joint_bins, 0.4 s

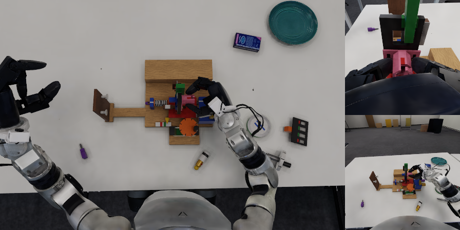R joints -32 -30 29 -13 24 64 -5, 352 -19 138, 1 93 -38, 100 -1 -1, 26, tips -20 63 119, -20 104 119, -53 46 56. L joints -21 48 31 -4 -8 11 -19, 318 261 391, 59 -79 -15, 47 18 87, 38, tips 9 60 125, 14 113 123, 51 52 62. Camera 147 23 832, 22 1 -98, 3 -100 0

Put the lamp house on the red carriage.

134 122 128 129 128 111 136 29 128 128 128 128 128 128 128 128 128 128 128 128 128 128 128 128 116 128 128 128 128 128 128 128 128 128
